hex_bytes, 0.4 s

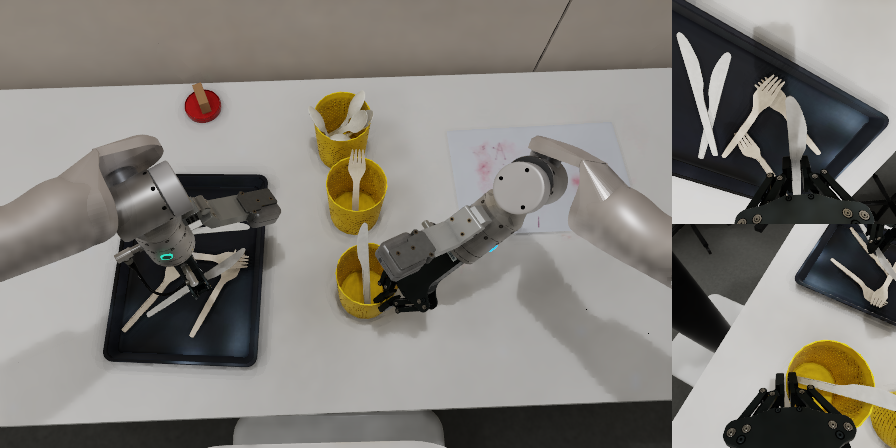R 64 750 187, -61 71 -35, -50 -1 87, 5. L -200 772 225, -1 100 -4, 53 -3 -85, 10. Camera 852, 0 93 38, 100 0 0

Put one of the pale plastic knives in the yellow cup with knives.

800800800800800800FFFA7D94A62974AB8C8CDFFF
